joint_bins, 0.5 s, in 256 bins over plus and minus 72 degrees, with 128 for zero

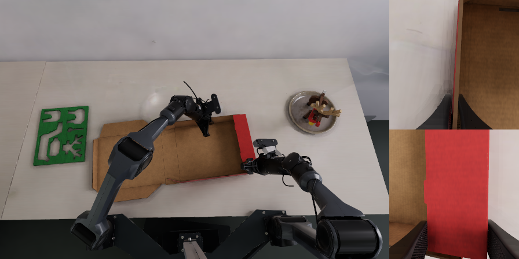R joints -9 79 -25 41 34 -37, 216 -224 60, 22 38 -90, 10 -93 -36, 53. L joints -36 146 -115 -33 49 64, 415 -88 16, 6 -49 -87, -99 -15 2, 3. Camera 7 -11 956, 37 -1 -93, -2 -100 0

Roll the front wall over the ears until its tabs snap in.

128 129 127 127 125 125 106 129 128 127 130 129 129 43
